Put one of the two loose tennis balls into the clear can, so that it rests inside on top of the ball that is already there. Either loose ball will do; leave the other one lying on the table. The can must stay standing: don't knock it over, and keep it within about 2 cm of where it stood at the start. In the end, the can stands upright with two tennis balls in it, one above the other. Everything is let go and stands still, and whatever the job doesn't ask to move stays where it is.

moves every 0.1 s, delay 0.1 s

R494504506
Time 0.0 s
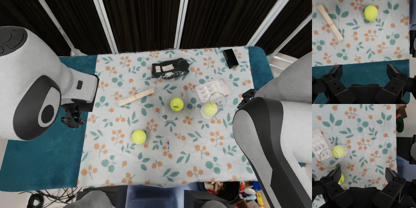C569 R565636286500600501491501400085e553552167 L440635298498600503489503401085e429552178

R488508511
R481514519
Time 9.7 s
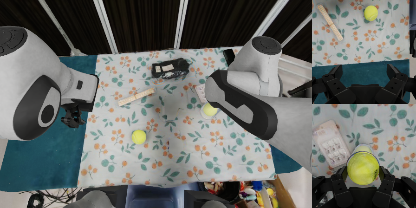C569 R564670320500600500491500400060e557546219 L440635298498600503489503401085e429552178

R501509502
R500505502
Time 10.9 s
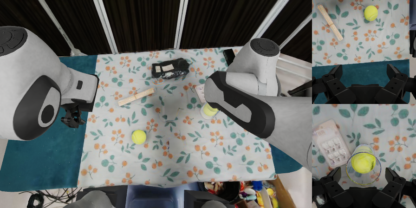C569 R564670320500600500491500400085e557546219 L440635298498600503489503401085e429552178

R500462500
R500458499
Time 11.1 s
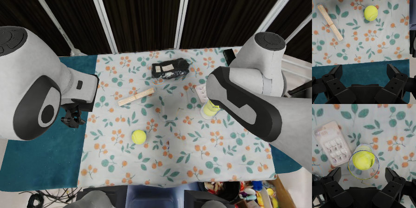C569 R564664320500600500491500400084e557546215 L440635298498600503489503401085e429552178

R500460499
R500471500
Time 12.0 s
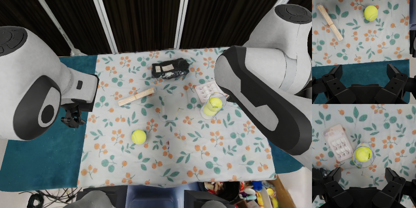C569 R564647320500600500491500400084e556545207 L440635298498600503489503401085e429552178

hold
hold
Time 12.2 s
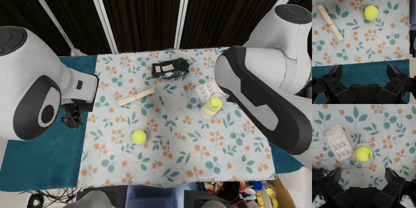C569 R564647320500600500491500400084e556545207 L440635298498600503489503401085e429552178

hold
hold
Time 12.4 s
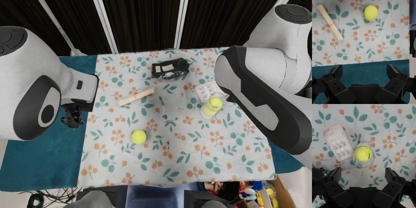C569 R564647320500600500491500400084e556545207 L440635298498600503489503401085e429552178

hold
hold
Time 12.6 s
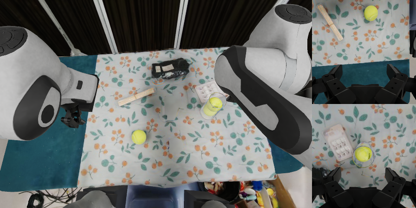C569 R564647320500600500491500400084e556545207 L440635298498600503489503401085e429552178

hold
hold
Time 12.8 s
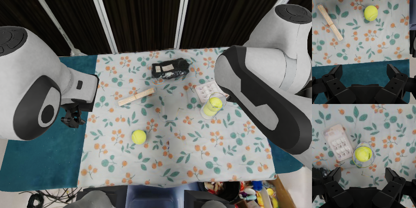C569 R564647320500600500491500400084e556545207 L440635298498600503489503401085e429552178

done
